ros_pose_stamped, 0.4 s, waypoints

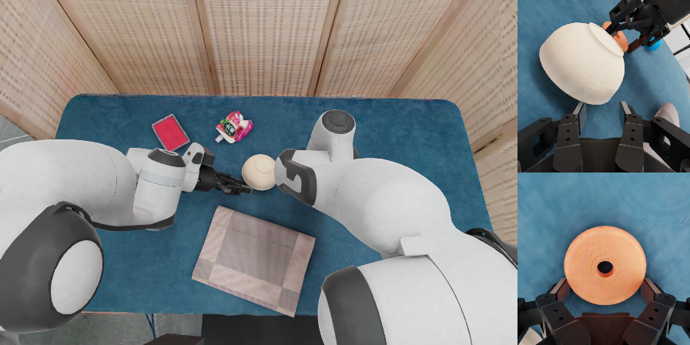R 591 -147 11, 1 0 -100, -59 -80 0, 80. L 528 63 42, 6 -84 -54, -59 -46 66, 39. Camera 249 -6 873, 37 3 -93, 8 -100 0
right_pose: {position: {x: 0.5912, y: -0.1467, z: 0.0107}, orientation: {x: 0.950, y: -0.313, z: 0.003, w: 0.001}}
right_gripper: {position: 0.0803}
left_pose: {position: {x: 0.5283, y: 0.0628, z: 0.0424}, orientation: {x: 0.837, y: -0.259, z: 0.174, w: 0.449}}
left_gripper: {position: 0.0388}

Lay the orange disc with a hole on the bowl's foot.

right_gripper: {position: 0.0401}
left_pose: {position: {x: 0.5242, y: 0.0993, z: 0.0574}, orientation: {x: 0.835, y: -0.258, z: 0.172, w: 0.454}}
left_gripper: {position: 0.0387}
